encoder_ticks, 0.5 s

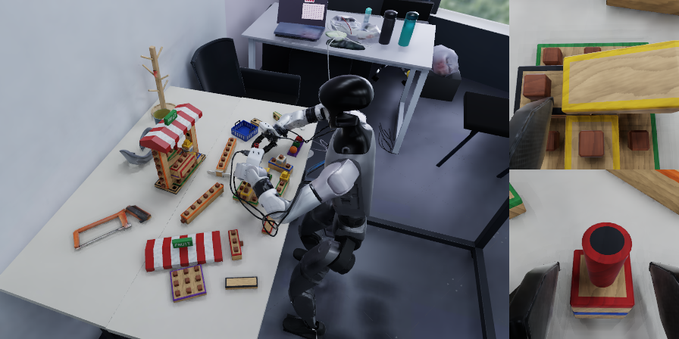R joints -39 -62 47 23 55 -3 37, 344 -170 30, 56 66 -50, 76 -65 0, 49. L joints -60 37 -41 4 -15 37 -66, 285 -9 64, -5 -70 -71, -100 6 1, 71. Camera 13 864 972, 23 -68 -70, -95 -31 0
1601,1348,2586,2315,2676,2012,2466,49,1364,2471,1581,2094,1879,2467,1298,71

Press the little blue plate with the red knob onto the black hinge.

1596,1352,2589,2319,2674,2013,2466,20,1364,2471,1582,2094,1879,2467,1298,70
